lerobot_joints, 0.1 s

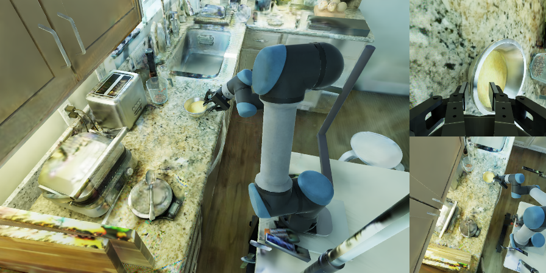R joints -249 -67 120 -166 -58 218, 454 -440 70, 61 -11 -79, 77 -14 62, 29. Camera 267 448 873, 15 -64 -75, -97 -23 0
{"j1.pos": -248.7, "j2.pos": -66.9, "j3.pos": 120.0, "j4.pos": -165.6, "j5.pos": -58.4, "j6.pos": 217.9, "grip.pos": 34}

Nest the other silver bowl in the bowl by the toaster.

{"j1.pos": -250.0, "j2.pos": -68.7, "j3.pos": 121.6, "j4.pos": -164.1, "j5.pos": -58.0, "j6.pos": 216.5, "grip.pos": 40}
